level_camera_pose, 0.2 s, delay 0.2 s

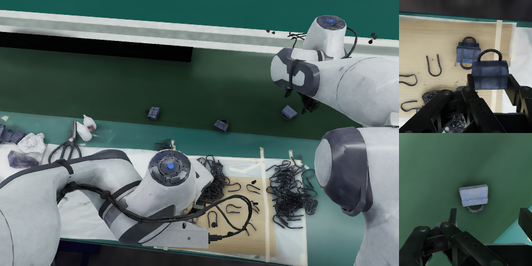R 320 886 576, 2 100 -2, 56 -2 -83, 75. L -55 829 194, -1 100 0, -100 -1 4, 41. Camera 966, 0 89 47, 100 0 0
R580722394502600498556498417075 L486707298499600500400499504041

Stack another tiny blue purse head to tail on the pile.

R581730397500600499565499424076 L491722298500600500401500510001
